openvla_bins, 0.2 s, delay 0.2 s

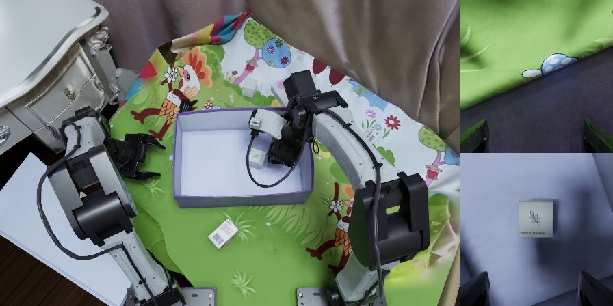R 111 -10 889, -31 31 90, 34 -85 40, 63. L -188 20 944, 65 19 74, 18 -98 10, 67. Camera 928, -1 -42 -91

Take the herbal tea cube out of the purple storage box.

122 133 144 127 130 129 162 128 128 128 128 128 128 175
